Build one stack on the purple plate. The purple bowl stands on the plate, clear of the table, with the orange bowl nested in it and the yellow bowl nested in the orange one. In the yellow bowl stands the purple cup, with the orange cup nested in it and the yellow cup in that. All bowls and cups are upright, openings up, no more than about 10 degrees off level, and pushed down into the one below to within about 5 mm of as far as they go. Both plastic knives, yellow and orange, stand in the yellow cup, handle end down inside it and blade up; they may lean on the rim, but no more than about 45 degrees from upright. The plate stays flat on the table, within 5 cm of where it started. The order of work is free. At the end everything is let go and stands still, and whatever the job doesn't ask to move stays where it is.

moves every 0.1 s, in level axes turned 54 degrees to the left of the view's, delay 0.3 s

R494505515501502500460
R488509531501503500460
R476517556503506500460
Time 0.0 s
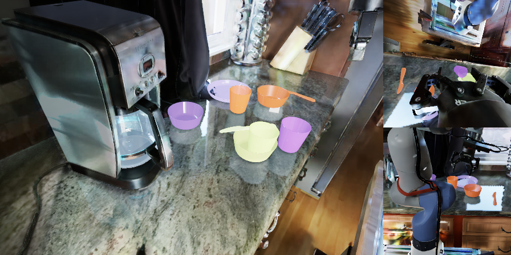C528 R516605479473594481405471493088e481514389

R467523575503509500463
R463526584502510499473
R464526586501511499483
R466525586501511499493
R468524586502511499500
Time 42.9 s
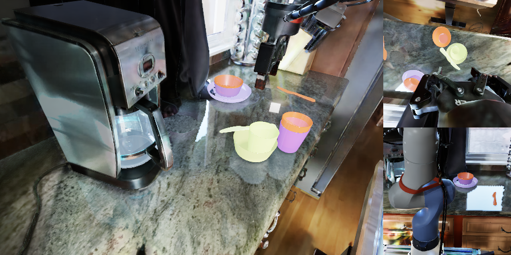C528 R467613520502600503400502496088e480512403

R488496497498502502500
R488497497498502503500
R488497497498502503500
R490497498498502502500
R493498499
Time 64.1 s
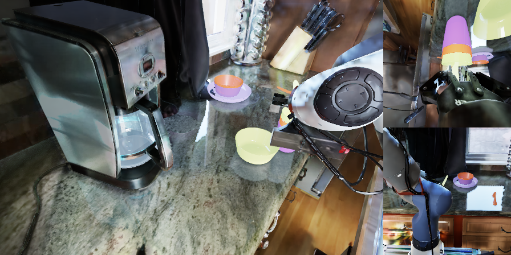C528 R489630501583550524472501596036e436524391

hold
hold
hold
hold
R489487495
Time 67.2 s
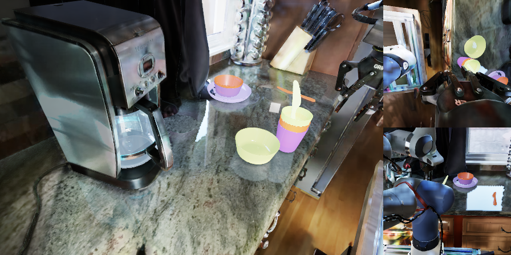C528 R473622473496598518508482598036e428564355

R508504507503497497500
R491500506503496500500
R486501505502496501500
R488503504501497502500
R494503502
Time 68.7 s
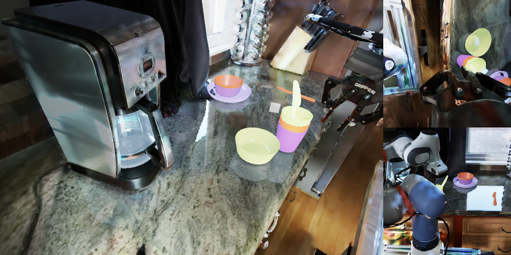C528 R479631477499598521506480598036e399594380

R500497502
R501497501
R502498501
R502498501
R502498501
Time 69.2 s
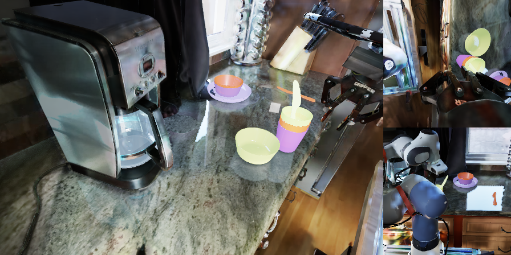C528 R479631478499598521506479598036e399594380

R500484501500496499500
R497471501499492499500
R488476511494476498500e504435504
R479488521488462498500e509407509
R471503524483454499500
R467514525479451501500
R467519525478451501500
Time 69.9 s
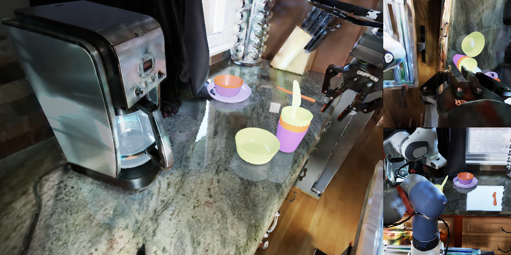C528 R478622482504598522487479597036e398590383

R468519525479451501500
R468518525480451499500e524410521
R468516525481451498500e525419518
R466515525483450497500
R465514526485450496500
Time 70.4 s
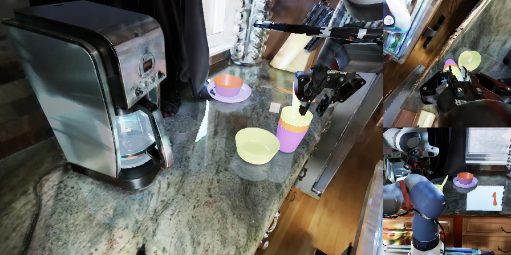C528 R469623491508599507438500578036e399575386

R465514526487450495500
R465514525489450494500
R464518525491454495500
R463521525492459497500e521455501
R466527520493471500500e518456508
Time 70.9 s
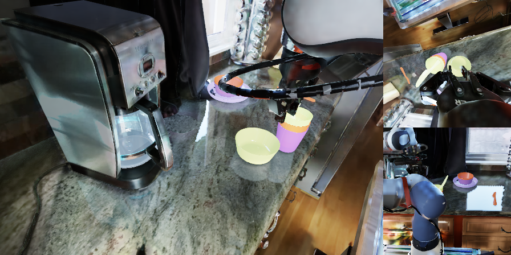C528 R460626502523597501407522528036e401565389

R470531517494482504500
R477524507494491507500
R484516501495495509500
R486509499496497510500
R487506499496497510500
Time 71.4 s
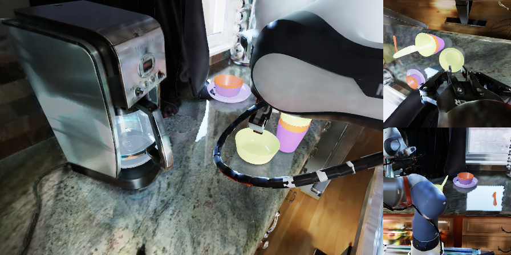C528 R451633511535593507407535491036e401564389

R486506498496497509500
R486506498496497509500
R486506498496497509500
R486506498496497509500
R487506497496497509500
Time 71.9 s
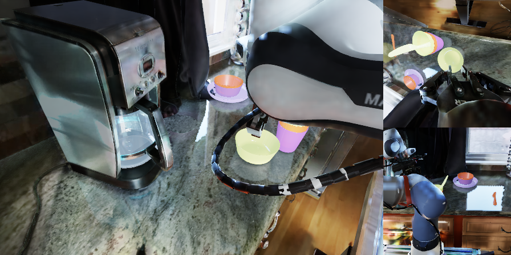C528 R451634511534594506407535491036e402563390

R488507495496498508500
R488507494496499508500
R489506493496499507500
R490505493497499506500
R493504495498500504500
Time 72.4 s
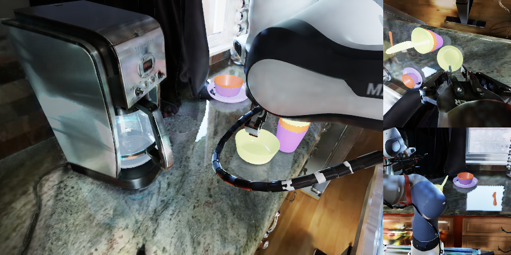C528 R450634513532594507406533488036e403559391

R496503496499500503500
R500502497
R502501498
R503500499
R503500499
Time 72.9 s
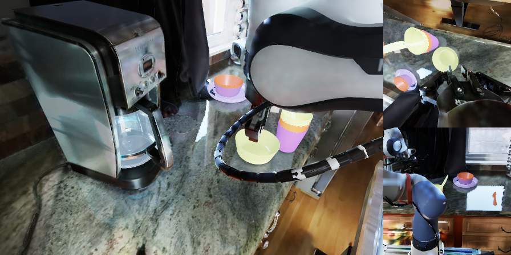C528 R447635511526596504405526486036e406554392

R502500500
hold
hold
hold
hold
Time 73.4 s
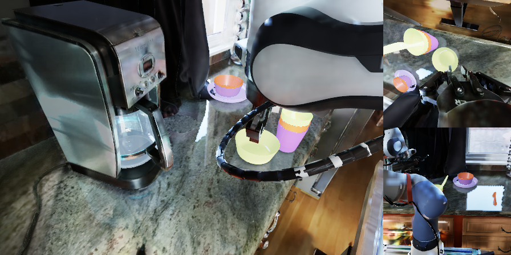C528 R447635511526597504404526486036e406553392

hold
hold
hold
hold
hold
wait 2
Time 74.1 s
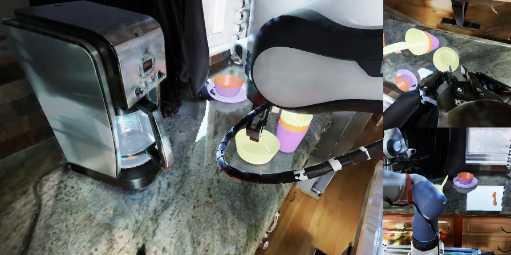C528 R448635511527596505405528487036e406553391

Re507487502
Re515474503
Re524462504
R497501499e532452506
R496502498e538446509
R495502499498500503500e541446511
R497501499498500503500e542450513
R498501500e541455513
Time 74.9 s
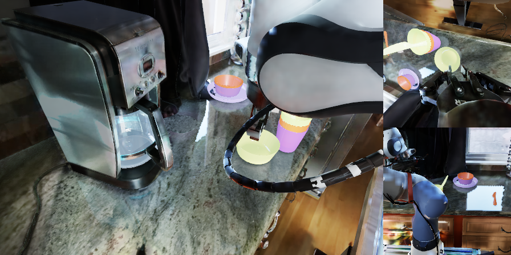C528 R448635511529595506405530487036e411546392

Re540461512
Re538467511
Re537472509
R500498501e536475509
R501497501e537477509
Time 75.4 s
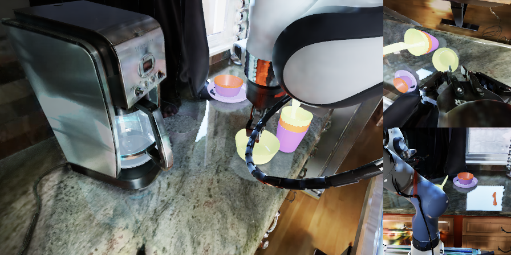C528 R448636511525597503404526486036e426529396

R501497501e539478511
R502498501e541479513
Re543480515
Re545481517
Re546483519
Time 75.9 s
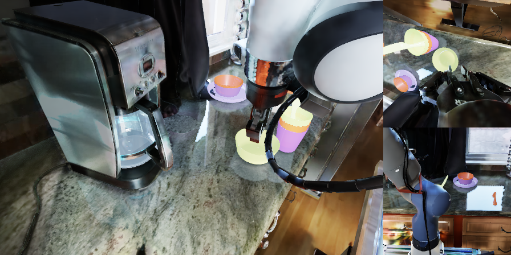C528 R447635511527596504405527486036e441520401

Re547486519
Re547488520
Re546491519
hold
hold
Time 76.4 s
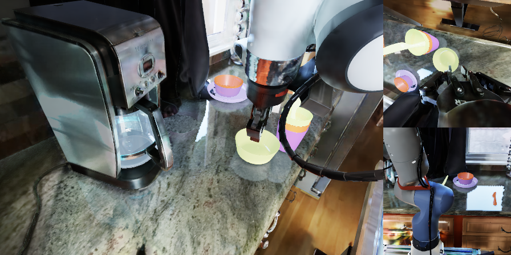C528 R448635511526596504405527486036e455514406

R501497501
R502495502
R502495502
R503496501
R503498499
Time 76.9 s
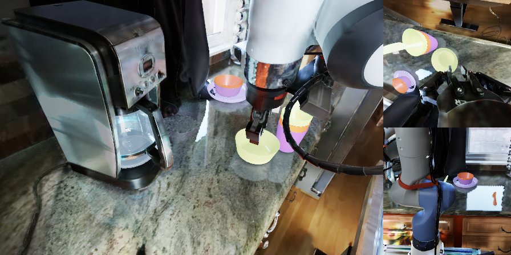C528 R447636511526597504404526486036e465512411

R502499498
R501499498
hold
hold
hold
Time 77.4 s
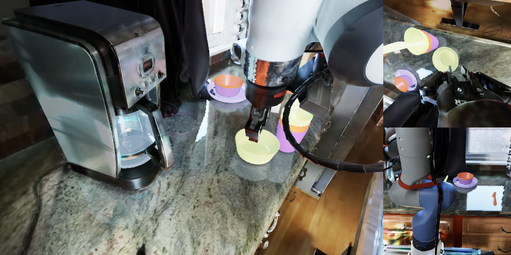C528 R448635511526596504405527487036e465512411

hold
R500513503
R499527507
R498544508
R496559508
R496556504499500503500
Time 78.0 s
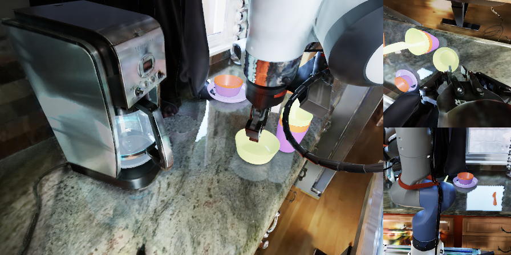C528 R448636511528596504405528487036e466512412

R496547500499500504500
R496528499500500504500
R497513498501500503500
R497504499502500503500
R498502499502500502500
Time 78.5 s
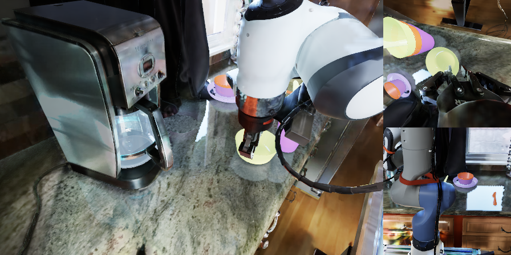C528 R448652512528596502405528486036e468513425

R498502499502500502500
R498502499
R498502499502499502464
R498502499502499502464
R499501498502500502468
R501500498501500501478
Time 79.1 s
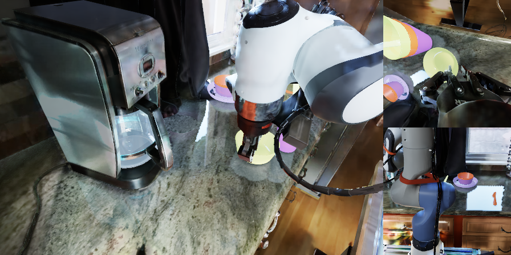C528 R448653512528596502405528487034e468514427

R501499499501500501488
hold
hold
hold
hold
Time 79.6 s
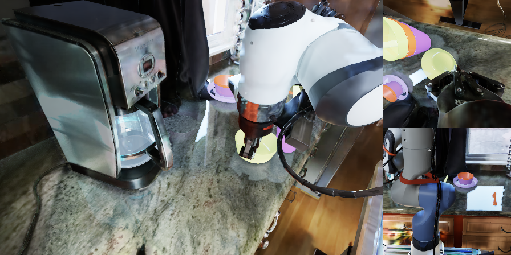C528 R448653512526596504405527487002e468514426

hold
hold
hold
hold
hold
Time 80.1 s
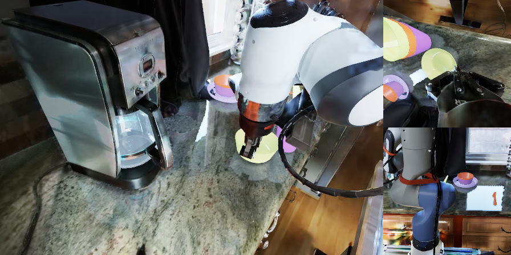C528 R448653512526596504404527487002e468514426

hold
hold
R499490510
R497479520
R518471538
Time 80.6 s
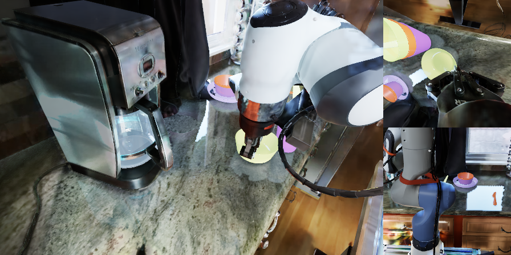C528 R448653512526597504404526487002e468514426

R541466551
R562470556
R572476555497501499498
R572482552497501499498
R569486551496501499498
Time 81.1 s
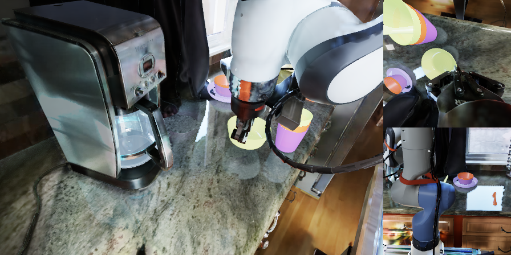C528 R455644524525597507404526486002e469514427

R567487552497500499498
R567487554497500498498
R569487555497500498498
R571488556497500498498
R572488557496500498498
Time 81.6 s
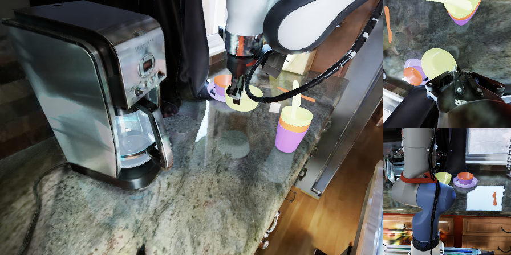C528 R479635540524597506404525487002e475515432

R573489557496500497498
R569496556496500497498
R566504555497500497498
R552518544497500497498
R540528535496500497498
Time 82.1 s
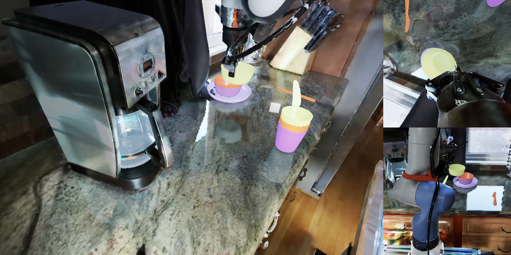C528 R506626560524597506404524487002e484520444

R524526520496500497498
R514519510496500497498
R510510504497501497498
R509505502497501496498
R509503502498501496498
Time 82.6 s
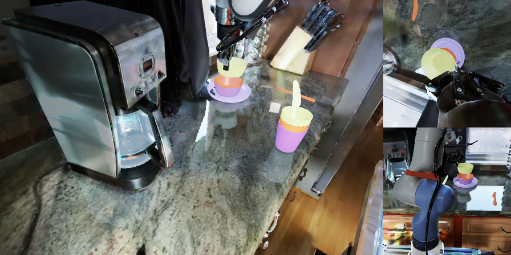C528 R517631571523597506404524487002e490527454

R509504501497501496498
R509505500497501496498
R508505500497501496498
R507505502498501497498
R505505503
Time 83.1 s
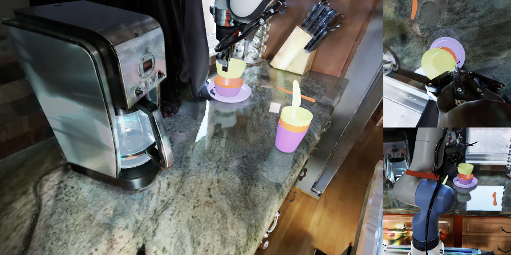C528 R517632571523597506404524487002e491528455

R503504502
R501502501
hold
hold
hold
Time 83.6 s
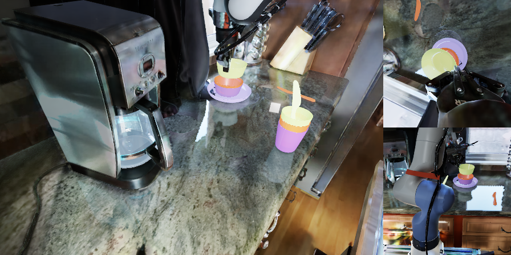C528 R519633572526597503404526486002e491529457

hold
hold
hold
hold
hold
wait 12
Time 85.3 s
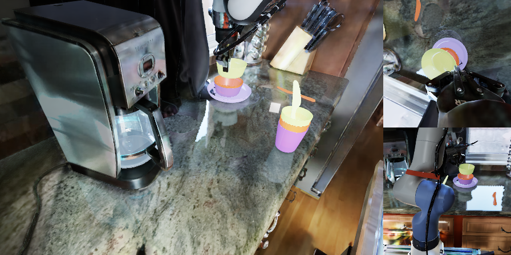C528 R519633572526596503404526487002e491529457

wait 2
R501516506
R501532511
R501543511
R500550511
R500538509
R499523506
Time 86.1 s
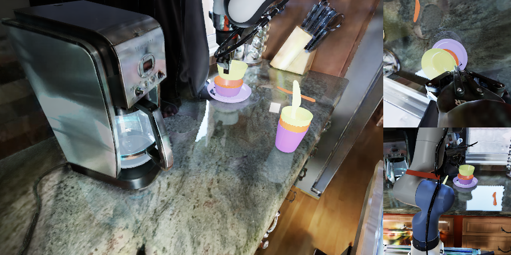C528 R519637571526597502404526487002e492530458

R500509506
R500502507
R500501507
R500501507
R500501507502499499524
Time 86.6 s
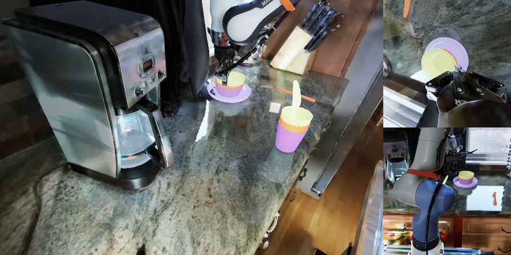C528 R519646571525597501404525487002e493533461

R500501507502499499524
R500502505502500499521
R500502504501500500512
R500503502
R500503501
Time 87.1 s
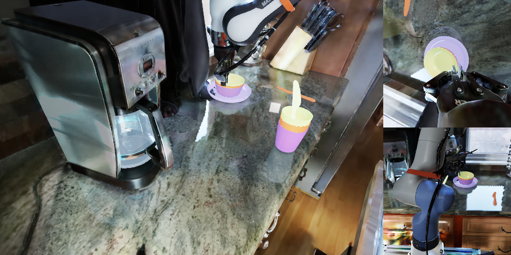C528 R519646572526597503404526486019e493533461

R500503501
R500503501
R500502501
hold
hold
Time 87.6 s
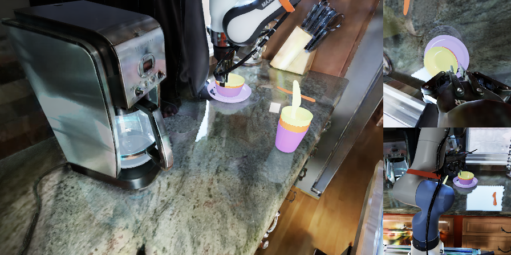C528 R519646572526597503404526487026e493533461

hold
R501483496
R502467491
R522462470499504503500
R541461449498507506500
R555477432497509509506
R560492424497509510506
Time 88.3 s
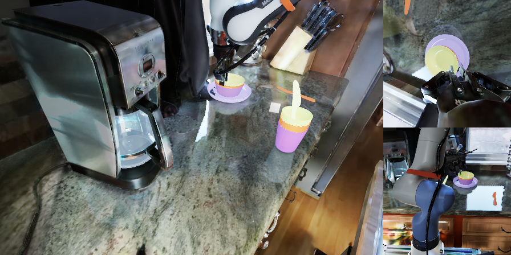C528 R520644573526596505404527488026e493532460

R555502423498509510500
R549505426499509510500
R545505429500508510500
R544502430501508510500
R545501431502508510500
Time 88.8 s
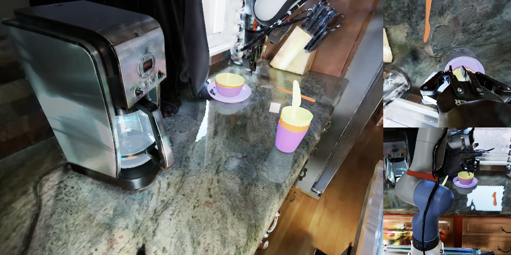C528 R543638553519598499402519500033e497525449

R545500432503508510500
R542500437503508509500
R537500443503507509500
R526500457503505507500
R516499467503503506500
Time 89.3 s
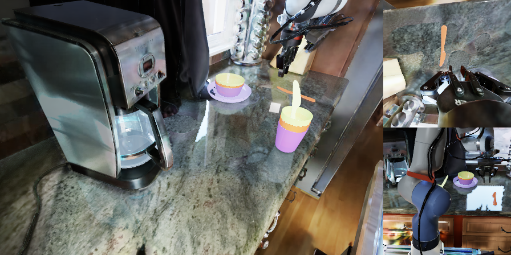C528 R566641528508600498401509513033e501522440

R502498482502501505500
R493497492502500504500
R489496498501499503500
R488496498501499503500
R488496498501499503500
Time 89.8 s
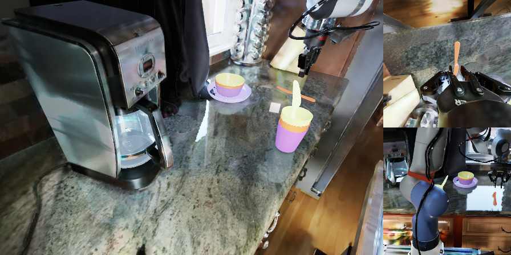C528 R578642513503600499402503521033e504522436

R488496498501499503500
R488496498501499503500
R490496498501498503500
R493496497
R496497497
R499499497
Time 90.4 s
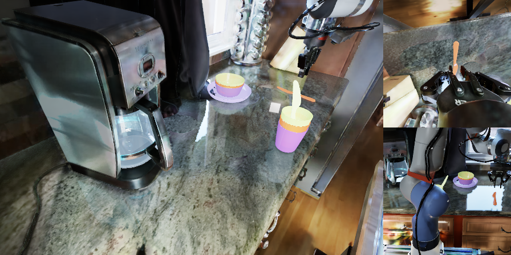C528 R576641514501600500402501521033e504521436

hold
R501501499
hold
hold
hold
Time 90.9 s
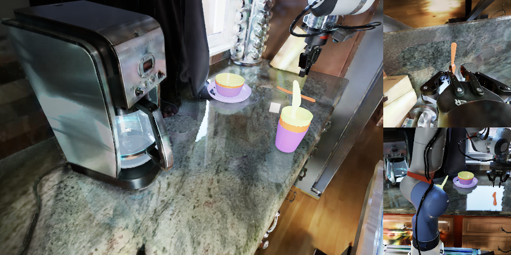C528 R575640513500600500402500520033e503521435

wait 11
R504516504
R507530506
R508547507
R510559508
R508552505
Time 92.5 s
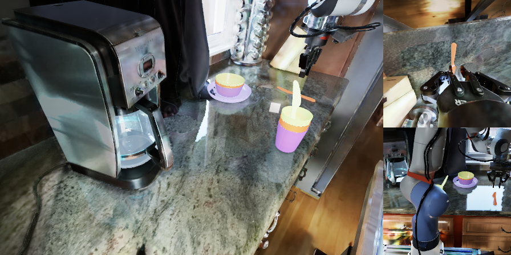C528 R575643513499600499402499520033e504522436

R506541502
R505522500500500497500
R505508498500500496500
R505502498500500496500
R505502497500500496500
